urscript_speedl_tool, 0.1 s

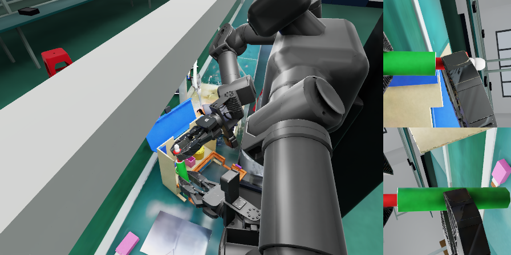R -41 504 414, -75 28 -59, 48 -39 -79, 37. L -22 578 380, -69 19 70, 72 11 68, 27. Camera 788, 0 69 73, 100 0 0

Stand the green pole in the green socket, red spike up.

speedl(in_tool([-0.043, -0.009, -0.016, 0.04, 1.13, 0.00]), a=5) # right
rq_move(167) # right
speedl(in_tool([0.000, 0.000, 0.000, 0.00, 0.00, 0.00]), a=5) # left
rq_move(222) # left
